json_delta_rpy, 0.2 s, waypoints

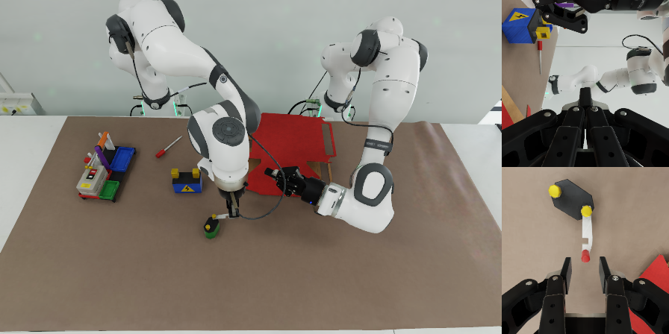R 628 -66 102, -1 1 -100, -99 -11 0, 35. L 551 42 188, -48 -88 0, 1 0 100, 1. Camera 1059 -56 891, -60 5 -80, 3 100 4

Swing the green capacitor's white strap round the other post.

{"right": {"position": {"x": 1.1, "y": 1.6, "z": 0.0}, "rotation": {"roll": -0.9, "pitch": -0.1, "yaw": -0.3}}, "left": {"position": {"x": 0.1, "y": 0.2, "z": 0.1}}}
